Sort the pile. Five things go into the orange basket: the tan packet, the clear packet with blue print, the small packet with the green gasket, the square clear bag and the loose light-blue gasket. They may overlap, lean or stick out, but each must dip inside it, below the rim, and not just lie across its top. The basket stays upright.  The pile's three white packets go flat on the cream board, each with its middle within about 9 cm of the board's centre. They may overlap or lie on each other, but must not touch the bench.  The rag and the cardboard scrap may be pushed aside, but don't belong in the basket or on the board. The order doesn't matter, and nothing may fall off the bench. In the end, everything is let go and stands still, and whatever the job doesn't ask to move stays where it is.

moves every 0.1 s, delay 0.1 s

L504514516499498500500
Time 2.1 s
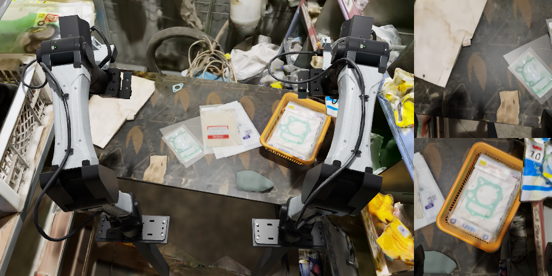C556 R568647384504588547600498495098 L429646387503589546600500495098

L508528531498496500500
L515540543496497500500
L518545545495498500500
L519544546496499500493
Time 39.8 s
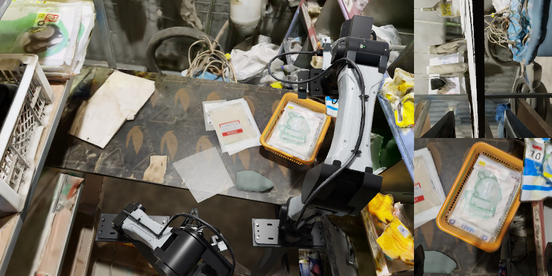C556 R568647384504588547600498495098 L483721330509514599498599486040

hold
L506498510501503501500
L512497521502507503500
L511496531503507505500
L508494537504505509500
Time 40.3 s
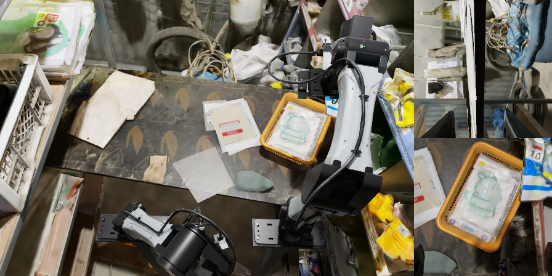C556 R568647384504588547600498495098 L486721333512515598500599485040

L505495537504503508500
L502495536504502508500
L497493524502500505500
L493490512501498503500
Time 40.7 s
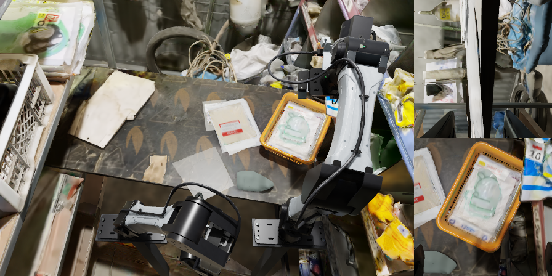C556 R568647384504588547600498495098 L487720344511515598500599485040

L494490504500498501479
L493490502500498501479
L494479503500499503472
L494468504501500507481
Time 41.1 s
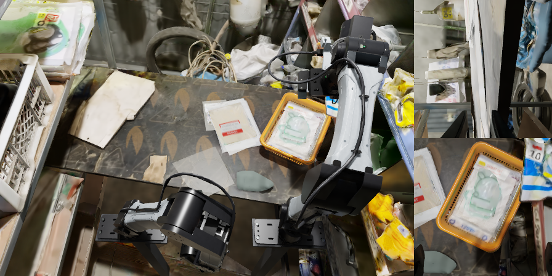C556 R568647384504588547600498495098 L487716345510514598499599486012

L496460508500503513500
L497459512499505519500
L497465517499506523500
L496473519500507526500
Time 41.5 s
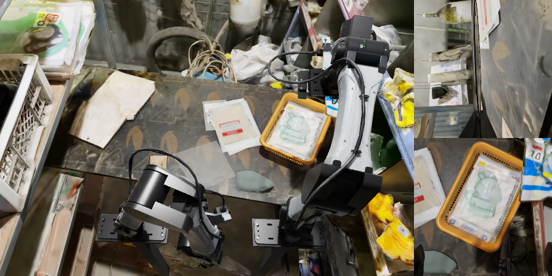C556 R568647384504588547600498495098 L488703346513519597498598481002

L494480518500508527500
L493483518499508528500
L495486517497511530500
L496491516495513532500
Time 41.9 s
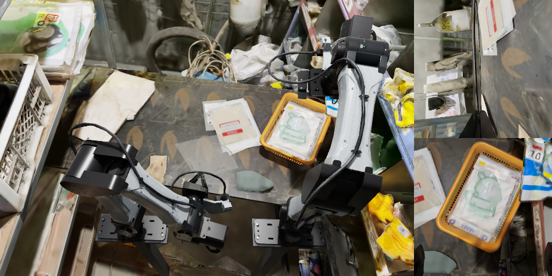C556 R568647384504588547600498495098 L489694351518526595494597475002

L494484519494508517500
L493477523494501499500
L494486517496500497500
L496500508498501504500
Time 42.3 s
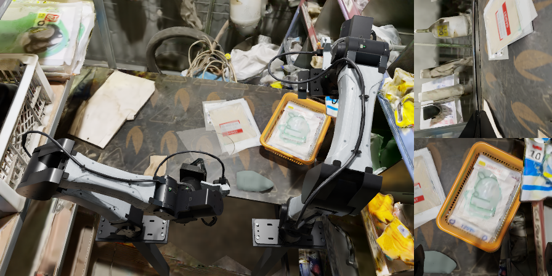C556 R568647384504588547600498495098 L488684357522531592496595469002

L498512502498502509500
L498513502499501508500
L497512502499500507500
L496511503499500507500
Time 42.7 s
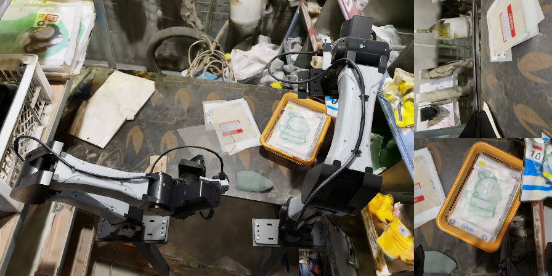C556 R568647384504588547600498495098 L488683358523532592496595468002

L497509502499500505500
L498506501
L500503500
hold
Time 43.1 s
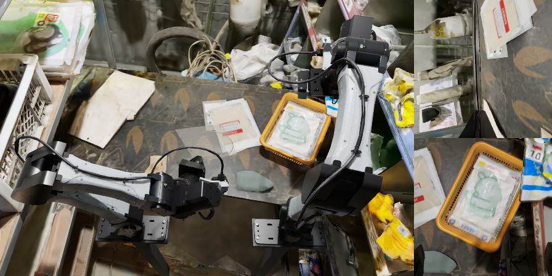C556 R568647384504588547600498495098 L488686359522534591490594467002

hold
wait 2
L526502506499515508500
L551504512497530518500
L563503519498534520500
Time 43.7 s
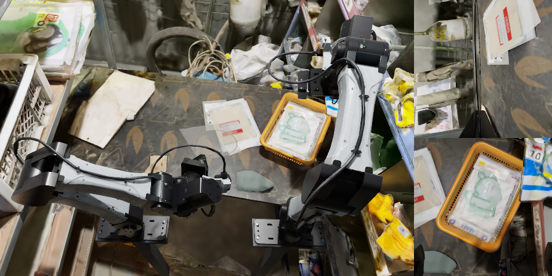C556 R568647384504588547600498495098 L492684361527534590495594467001

L567503521498534516500
L572494523496531507500
L574483525496529500500
L576477526497527497500
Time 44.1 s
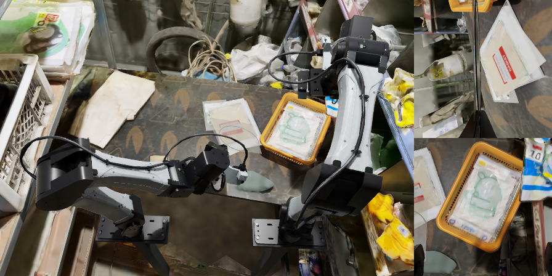C556 R568647384504588547600498495098 L509687371542542580474590466001

L574478526497527497500
L573479526497527497500
L575479525497528497500
L573478526498527497500
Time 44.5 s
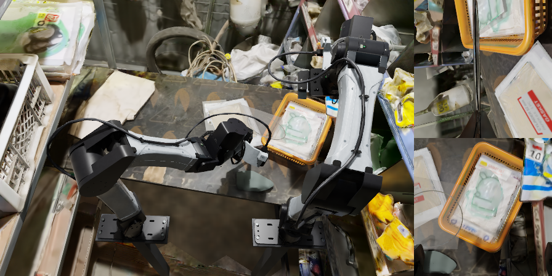C556 R568647384504588547600498495098 L529684383557546568468589467001

L571477527499526498500
L563488526499522498500
L555498525500519497500
L535516516500511498500
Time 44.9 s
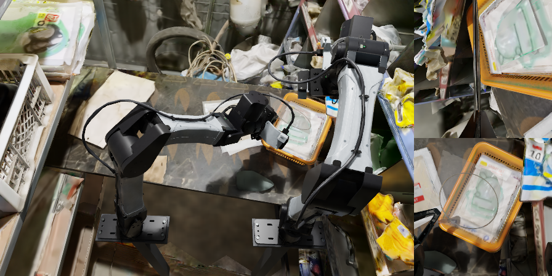C556 R568647384504588547600498495098 L549683395569548555462588471001

L518528509500505499500
L510525503
L506523500
L502519497
